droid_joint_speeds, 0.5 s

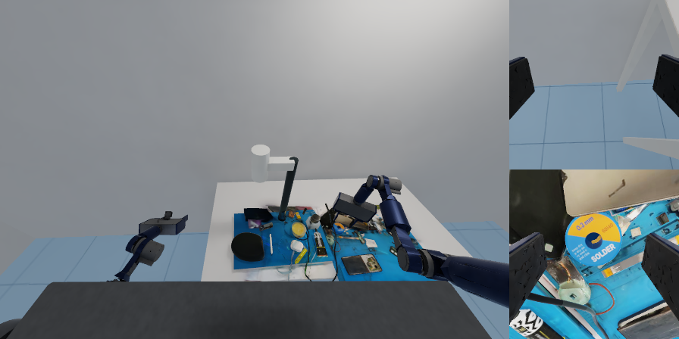R joints -63 73 100 -61 11 91 14, 549 -462 77, 1 0 -100, -50 -87 0, 69. L joints -76 -89 104 -104 18 46 -20, 560 389 96, 72 1 -69, 0 -100 -2, 86. Torso joints 692. Base. Camera 114 -2 844, 73 -1 -68, 0 -100 0

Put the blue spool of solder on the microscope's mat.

[0.00, 0.01, 0.00, 0.08, 0.00, -0.08, -0.01, 0.22, 0.00, 0.00, 0.00, 0.00, 0.00, 0.00, 0.00, 0.00, 0.000, 0.000, 0.000, 0.000]
